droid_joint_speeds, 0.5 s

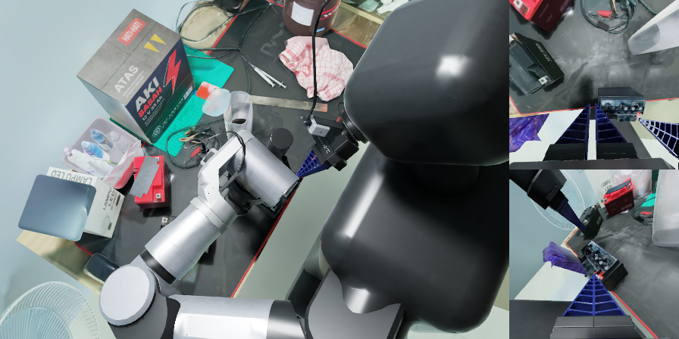R joints 33 -29 12 -130 -77 53 -134, 168 -54 95, 37 81 -46, 65 -57 -50, 0. L joints -72 43 -74 -128 63 90 -6, 244 61 124, 13 -1 -99, -11 -99 0, 12. Camera 132 225 1010, 14 -25 -96, -86 -51 1

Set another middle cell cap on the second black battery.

[0.00, 0.00, 0.00, 0.00, 0.00, 0.00, 0.00, 1.00, -0.07, -0.41, -0.05, 0.09, -0.04, 0.14, -0.28, 0.89]
